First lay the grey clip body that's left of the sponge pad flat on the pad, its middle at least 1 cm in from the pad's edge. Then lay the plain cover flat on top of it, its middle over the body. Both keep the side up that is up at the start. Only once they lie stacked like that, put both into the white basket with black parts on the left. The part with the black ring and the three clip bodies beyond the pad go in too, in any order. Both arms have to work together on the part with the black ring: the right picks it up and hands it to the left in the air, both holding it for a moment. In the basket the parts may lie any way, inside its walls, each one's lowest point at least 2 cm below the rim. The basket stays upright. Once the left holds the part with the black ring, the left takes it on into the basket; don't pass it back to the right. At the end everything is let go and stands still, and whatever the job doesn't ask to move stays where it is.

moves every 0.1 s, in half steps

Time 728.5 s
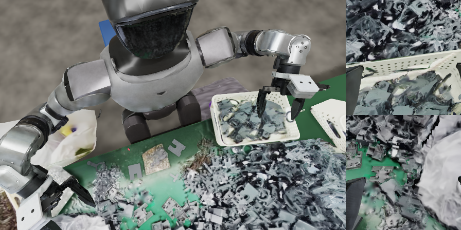C574 R452621226555557439425502434081e426618286 L572626287492558419400497508082e555624344

R516508511501488502482
R529516523503476503482
R544522534505462506490
R552524536503456505500
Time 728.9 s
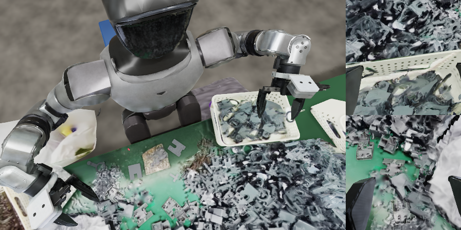C574 R455624229560560446432502427064e425618288 L572626287492558419400497508082e555624344

R555526539502454507500
R555526539502454507500
R555526541502454509500
R555526541502452509500
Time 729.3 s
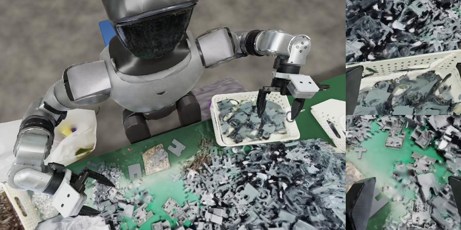C574 R466630236570564468457502410064e424617289 L572626287492558419400497508082e555624344

R554526543502452509500
R552528543502454509500
R553526541500454508500
R551526540497454510500
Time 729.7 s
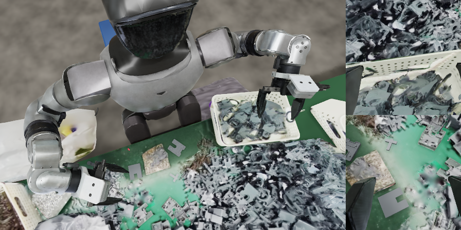C574 R476634244573567489483502401064e424616287 L572626287492558419400497508082e555624344

R551528540497454510500e499486475
R550530542497454510500e500486471
R552528543498454508500
R551528544500454506500
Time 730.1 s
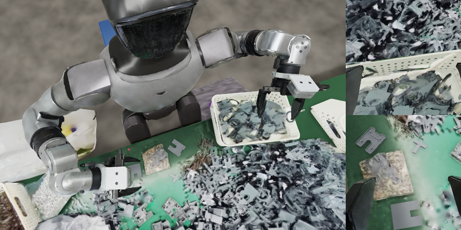C574 R485639251570571509511501401064e425615282 L572626287492558419400497508082e555624344

R548530541498456508500
R546532541497456510500
R546532541497456510500
R548532543497456510500
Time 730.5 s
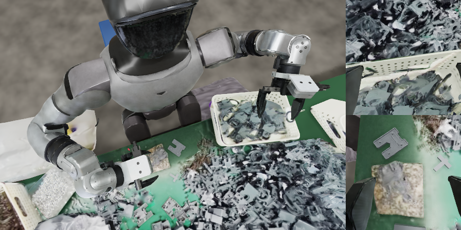C574 R493643257563574522534500406064e429615275 L572626287492558419400497508082e555624344

R547532545497454510500
R545534545495454509500
R544534542493454508500
R542532540494456507500
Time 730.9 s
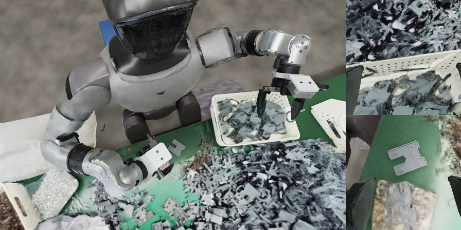C574 R502649265550578538561500421064e438618266 L572626287492558419400497508082e555624344

R527520527496470505500
R522518523496476505500
R525516522495476503500e531494474
R529514521493474502500e535494473
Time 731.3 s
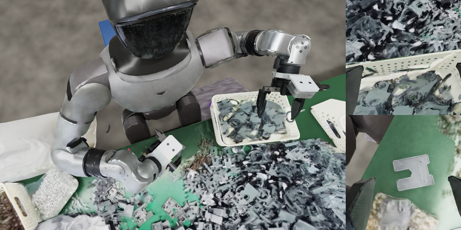C574 R507653270541580543573500431064e444619262 L572626287492558419400497508082e555624344

R520512516496480501500
R518508518498484499500
R516504509496486499500
R519502508496486499500
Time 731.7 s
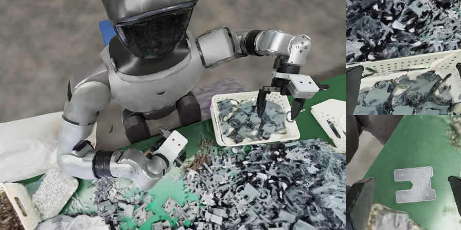C574 R510655273536581546579501438064e448619260 L572626287492558419400497508082e555624344

R517504507496486499500
R517504507496486499500
R515502506494486498500e521490485
R512500503496490499500e515488486
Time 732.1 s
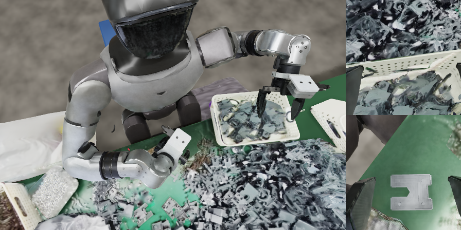C574 R511656274532582548583500444064e451619259 L572626287492558419400497508082e555624344

R508496502
R505496504
R506494500
R507492498
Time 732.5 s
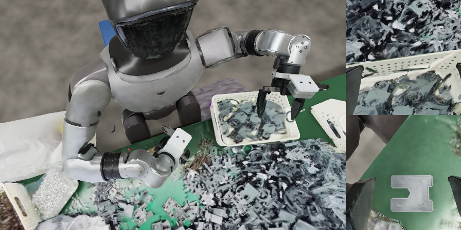C574 R511657274531582548584501445064e451618258 L572626287492558419400497508082e555624344

R507492498
R506494500
R504496501
R502496501
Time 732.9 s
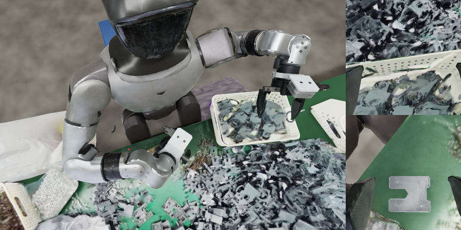C574 R512656274531582548584500446064e452618257 L572626287492558419400497508082e555624344

hold
hold
hold
hold
R498530499
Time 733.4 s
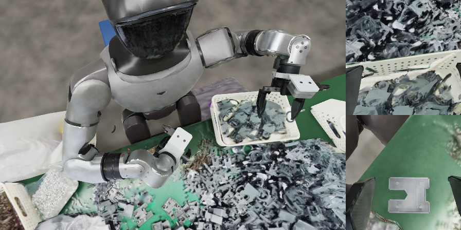C574 R512656274532582548584499446064e452618258 L572626287492558419400497508082e555624344

R498560501500502500500
R496564501
R496550501
R496532501
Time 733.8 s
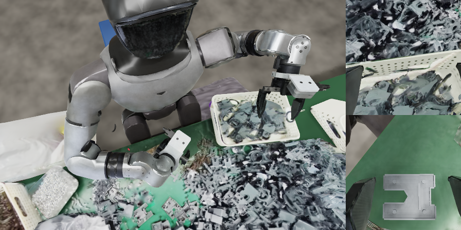C574 R512665274533582548583499445064e452621260 L572626287492558419400497508082e555624344

R496522505
R496512505499500502460
R496508505499500502460
R496506505499500502460
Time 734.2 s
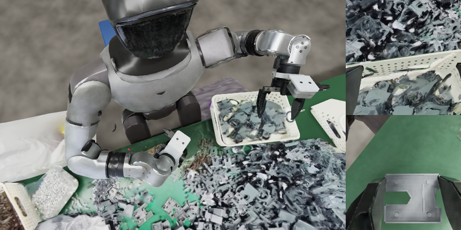C574 R512666274533582547583499445045e452621260 L572626287492558419400497508082e555624344

R496506505499498502460
R496506505501498502460
R497506503501500502460
R492478500
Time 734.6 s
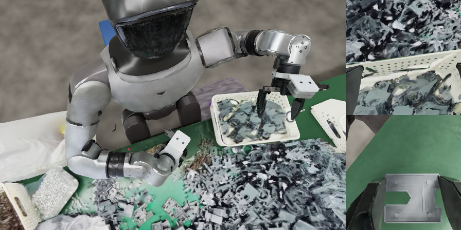C574 R512666274532582547583499445044e451621260 L572626287492558419400497508082e555624344

R488448499
R484446491500516500490
R484458485501530496490
R477476481501538498490
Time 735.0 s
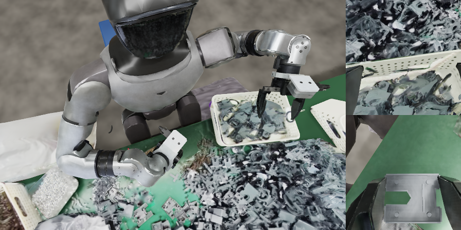C574 R509660273534583545579500439044e447619260 L572626287492558419400497507082e555624344

R476480476499540498490
R473484473499540498490
R471484473499542498490
R471484471499540498490
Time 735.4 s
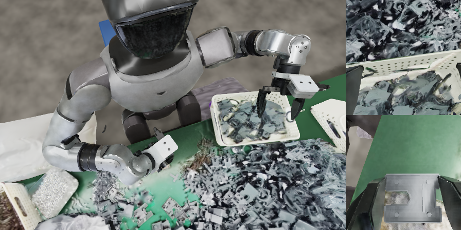C574 R502658269545583534559501419044e438618266 L572626287492558419400497507082e555624344

R473486471499538498490
R483488478499526498490
R485490481499524498490
R482490482498522499490
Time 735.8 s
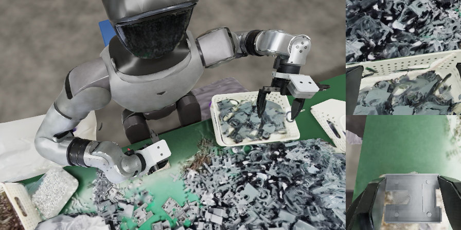C574 R499657266551582525544500410044e434617270 L572626287492558419400497507082e555624344

R480492482498522499490
R486492483498518499490
R487494486498516499490
R485494487498516499490
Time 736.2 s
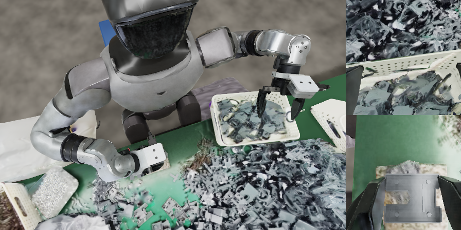C574 R496656263553582519534500406044e431617273 L572626287492558419400497507082e555624344

R483494487500516500490
R485494487500516500490
R490496491500510500490
R495498496
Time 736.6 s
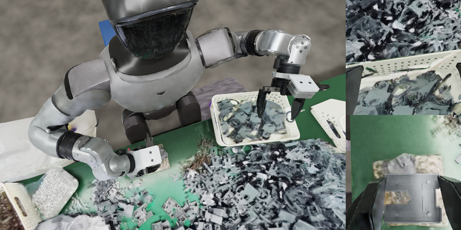C574 R494655262555582515527500404044e429616275 L572626287492558419400497507082e555624344

R497498497
hold
hold
hold
hold
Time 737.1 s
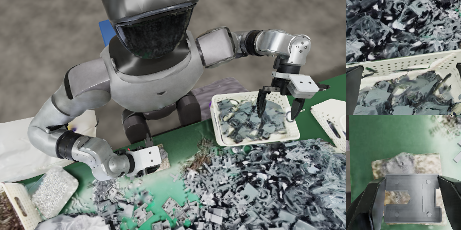C574 R494655262555582515527499404044e429616275 L572626287492558419400497507082e555624344

hold
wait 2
R506514502
R510524501
R512530501
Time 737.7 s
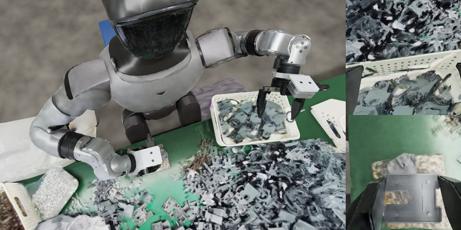C574 R495657262555582516526501403044e430617275 L572626287492558419400497507082e555624344

R511526499
R510520501
R508518500
R504516499
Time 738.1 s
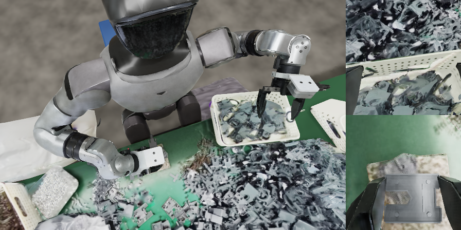C574 R496661262555582515526501403044e431619275 L572626287492558419400497507082e555624344

R502518499
R504514501
R504510501
R504508501
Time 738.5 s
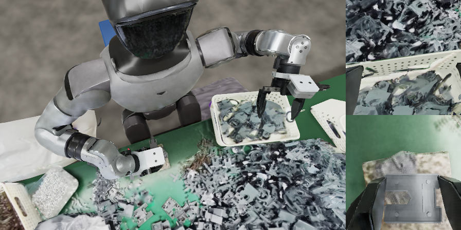C574 R496663262555582515526500403044e431619276 L572626287492558419400497507082e555624344

R502506501498500499519
R503504503498500499519
R503504503498500499516
R503502503
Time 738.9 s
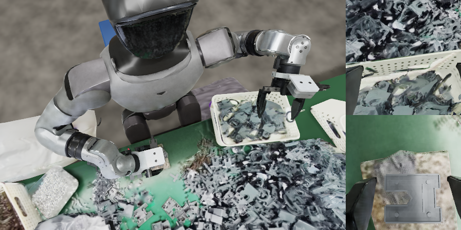C574 R496663262555582514526500403062e431619276 L572626287492558419400497507082e555624344

hold
hold
hold
hold
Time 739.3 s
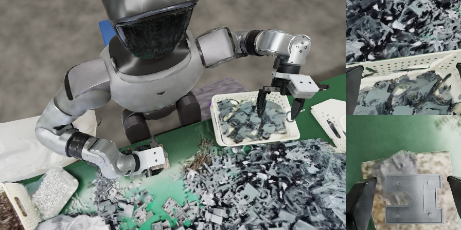C574 R496664262555583514526499403062e431619276 L572626287492558419400497507082e555624344

hold
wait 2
R497466497
R491432495
R466436480
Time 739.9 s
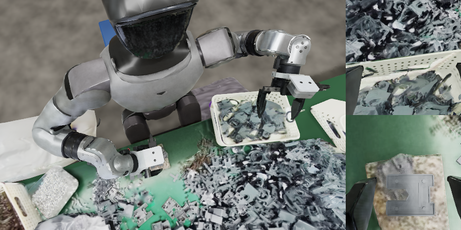C574 R495658261555583513526498404062e430617275 L572626287492558419400497507082e555624344

R446462471
R442482464
R458484467
R467488469
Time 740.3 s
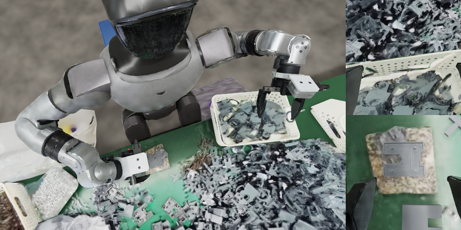C574 R486655257554583514526499403062e425611278 L572626287492558419400497507082e555624344

R470492474
R471496477
R477496481
R480496484
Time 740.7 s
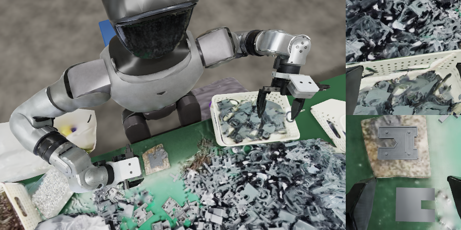C574 R482655255555582514526499404062e423609280 L572626287492558419400497507082e555624344

R482496484
R481496486
R481496486
R481496486
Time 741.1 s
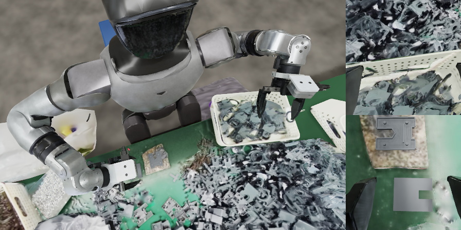C574 R479655253555582514527499404062e422608280 L572626287492558419400497507082e555624344

R487496488
R492496491
R496496493
R496496493
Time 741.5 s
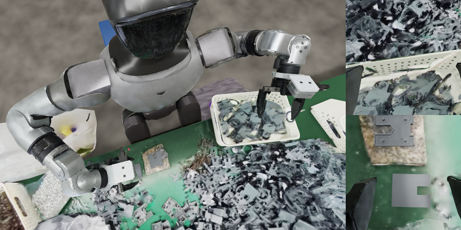C574 R478655253555582514527499404062e422608281 L572626287492558419400497507082e555624344

R496496493
R498496493
R497496495
R499498496
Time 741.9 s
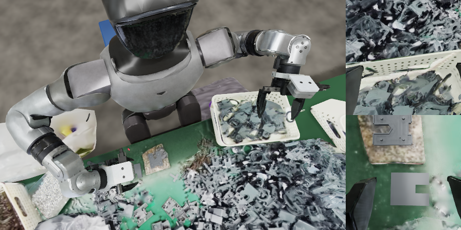C574 R477654252555582514526499403062e422608280 L572626287492558419400497507082e555624344

R499498498
hold
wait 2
R499530502
R501560502500502500500
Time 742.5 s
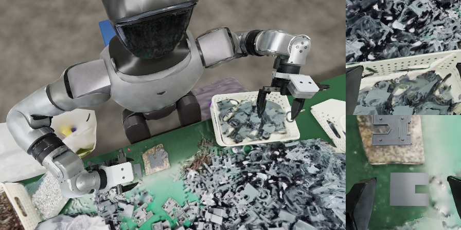C574 R478656252556582514525499403062e423609281 L572626287492558419400497507082e555624344

R501560504
R499546504
R499536502
R501528502
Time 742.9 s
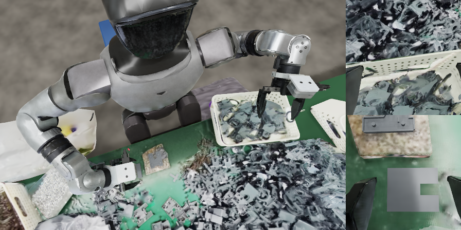C574 R477664252556582513524500403062e424613281 L572626287492558419400497507082e555624344

R501520502
R501512502500498500460
R503506503500500500460
R503504503500500500460
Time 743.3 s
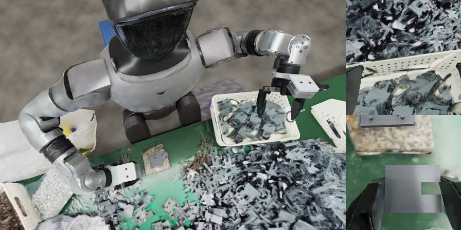C574 R477666252555582513524500403045e425614281 L572626287492558419400497507082e555624344

R503502503500498500460
R503502503500498500460
R503502503500498500460
R505470506
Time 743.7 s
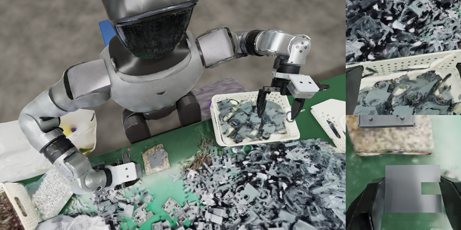C574 R477666252555582513524499403045e424613281 L572626287492558419400497507082e555624344

R505440510
R517422528
R527424543501498498490
R523452534
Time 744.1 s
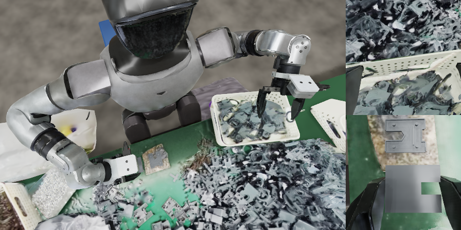C574 R480654257554583514526499403045e422608282 L572626287492558419400497507082e555624344

R511476514
R501494502
hold
hold
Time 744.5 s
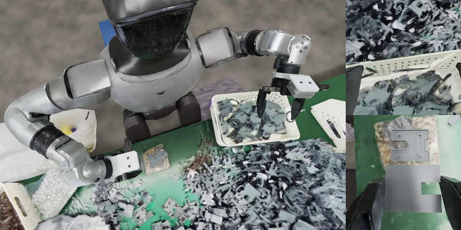C574 R481653258555582514526499404045e421607282 L572626287492558419400497507082e555624344

hold
hold
hold
R528508504
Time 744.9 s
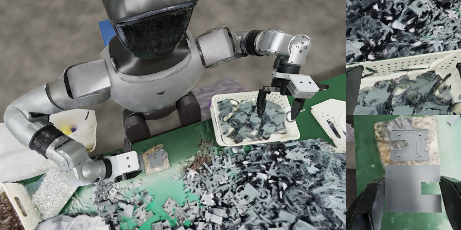C574 R481653258555582514526499403045e421607282 L572626287492558419400497507082e555624344

R552516509
R546518514
R533524514
R530522511
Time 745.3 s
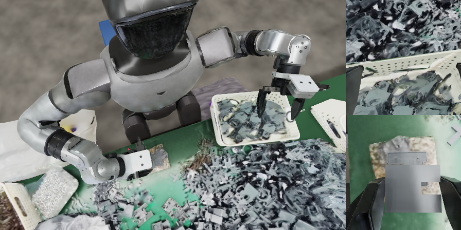C574 R489655259556582514526499403045e426613277 L572626287492558419400497507082e555624344

R535520510
R526518510
R519514508
R511514505
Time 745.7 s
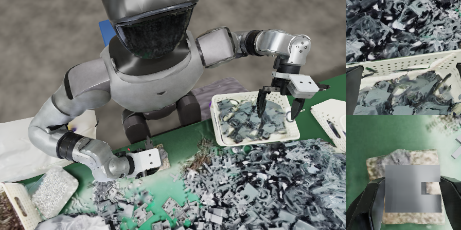C574 R494657261555582514525500403045e429616275 L572626287492558419400497507082e555624344

R506516502
R504518499
R504518499
R504514501
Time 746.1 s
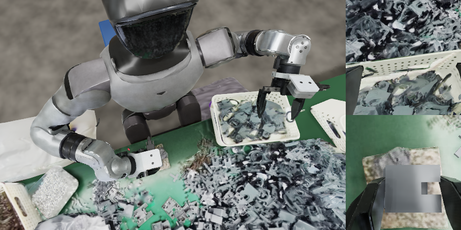C574 R494660260555583514525500403045e430617275 L572626287492558419400497507082e555624344

R503512503
R503508503
R503508503
R503506503500498500516
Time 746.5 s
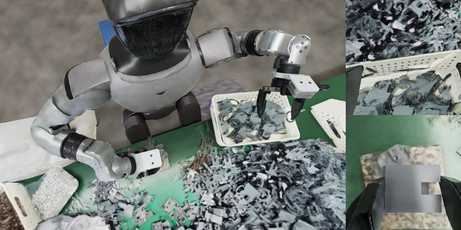C574 R494661260554583514525500403045e430618276 L572626287492558419400497507082e555624344

R505504504500498500516
R505502504501498498514
R504502501
hold
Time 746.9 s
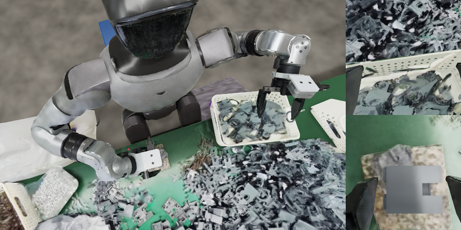C574 R494662261555582515525500403060e430618276 L572626287492558419400497507082e555624344

R504500501
hold
hold
hold
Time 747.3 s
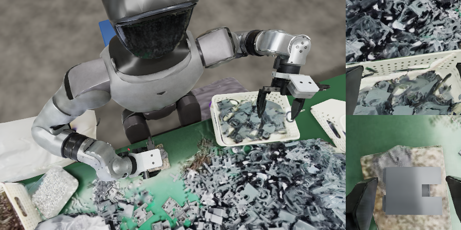C574 R494662261555582515526500403060e430618276 L572626287492558419400497507082e555624344

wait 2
R492466498
R484434499
R457440498500512500473
R436466498500522500473
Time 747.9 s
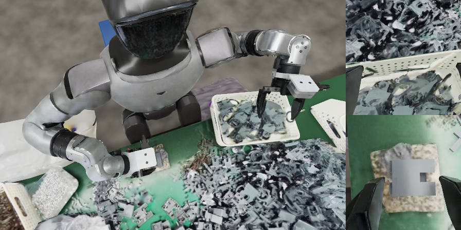C574 R489655261554583513522500402041e426613278 L572626287492558419400497507082e555624344

R425486494500528500486
R427486487495526496500
R426488482493526496500
R421492479492524498500
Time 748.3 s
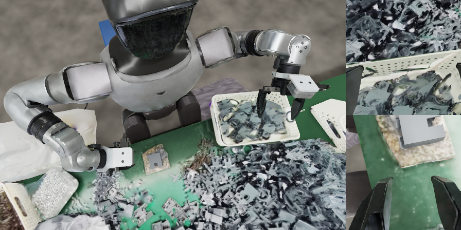C574 R474655262555583505505502400034e419607292 L572626287492558419400497507082e555624344

R446490478492516498500
R445492482494516498500
R433496486496520499500
R415502491498526499500
